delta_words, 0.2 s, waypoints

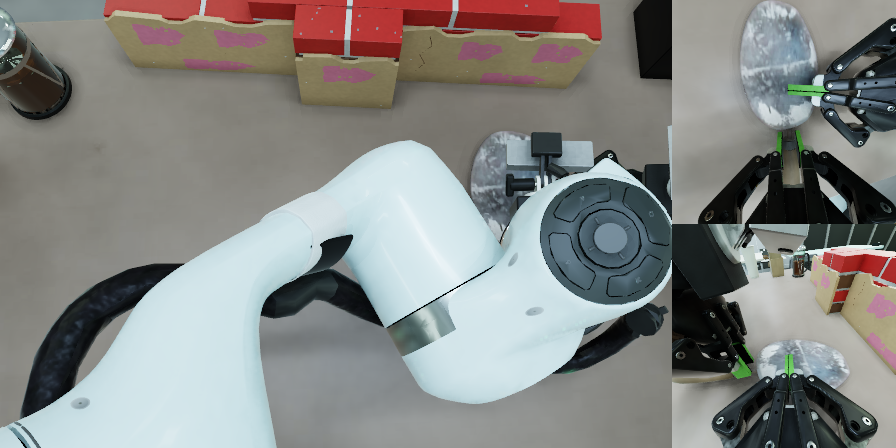R 224 611 191, -92 37 13, 15 1 99, 0. L 206 614 115, 19 97 13, 98 -19 -4, 22. Camera 650, -1 96 27, 100 1 0

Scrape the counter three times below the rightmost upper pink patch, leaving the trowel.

R down 5 away 20 tipnear 1 tipright 1 open 1 L right 5 away 25 tipaway 0 close 22
